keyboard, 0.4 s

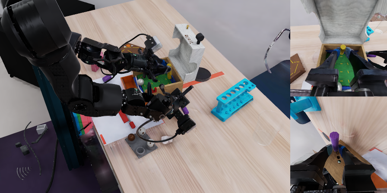R 117 726 657, 41 63 66, -68 69 -23, 16. L 77 653 751, 86 41 29, 32 -1 -95, 14. Camera 771, 0 73 69, 100 0 0

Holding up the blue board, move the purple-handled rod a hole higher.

R> d11 s32 x16 L> a7 r7 s1 i1 l4 x14
